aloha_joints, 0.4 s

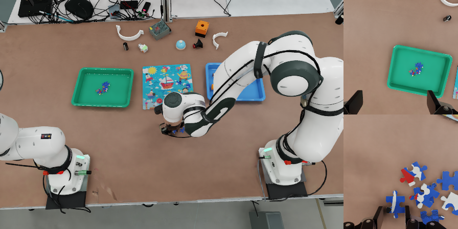R joints 46 30 25 -126 -27 152 69, 145 -2 15, 0 0 -100, 41 -91 0, 34. L joints 3 -3 -9 -91 2 87 -12, 530 491 506, 0 4 -100, 10 -99 -4, 90. Camera -233 9 1076, 41 0 -91, -4 -100 -1
[0.048, -0.059, -0.149, -1.580, 0.043, 1.522, -0.201, 1.00, 0.802, 0.529, 0.444, -2.199, -0.474, 2.653, 1.202, 0.38]

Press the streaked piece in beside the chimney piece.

[0.048, -0.059, -0.149, -1.580, 0.043, 1.522, -0.201, 1.00, 0.802, 0.536, 0.437, -2.199, -0.482, 2.662, 1.196, 0.38]
